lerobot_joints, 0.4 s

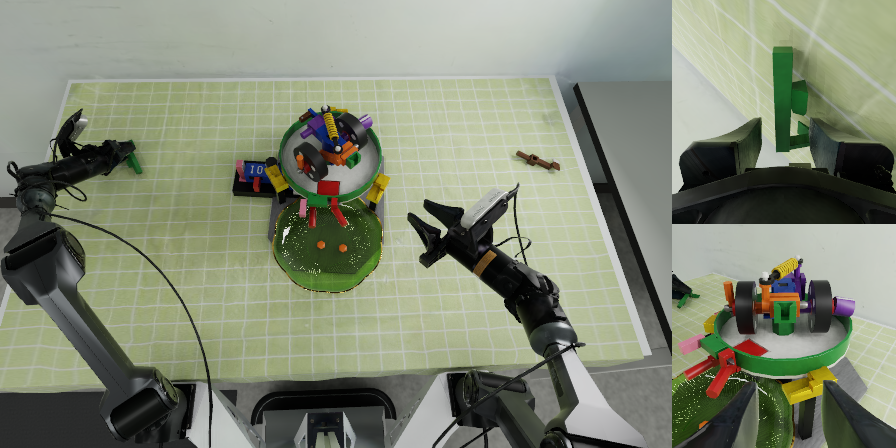R joints -12 65 -24 -75 -51 51, 299 -184 230, 76 61 -24, 63 -78 1, 33. L joints 34 148 -115 -70 53 49, 577 468 34, 72 -42 -56, -11 72 -68, 38. Camera -3 1 868, 41 -4 -91, -4 -100 3
{"right_j1.pos": -11.7, "right_j2.pos": 65.3, "right_j3.pos": -24.2, "right_j4.pos": -75.2, "right_j5.pos": -51.0, "right_j6.pos": 51.4, "right_grip.pos": 33, "left_j1.pos": 34.0, "left_j2.pos": 147.6, "left_j3.pos": -114.8, "left_j4.pos": -69.9, "left_j5.pos": 52.8, "left_j6.pos": 48.9, "left_grip.pos": 37}

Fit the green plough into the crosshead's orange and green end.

{"right_j1.pos": -11.7, "right_j2.pos": 65.3, "right_j3.pos": -24.2, "right_j4.pos": -75.2, "right_j5.pos": -51.0, "right_j6.pos": 51.4, "right_grip.pos": 33, "left_j1.pos": 33.7, "left_j2.pos": 147.7, "left_j3.pos": -115.1, "left_j4.pos": -69.6, "left_j5.pos": 52.2, "left_j6.pos": 48.0, "left_grip.pos": 38}
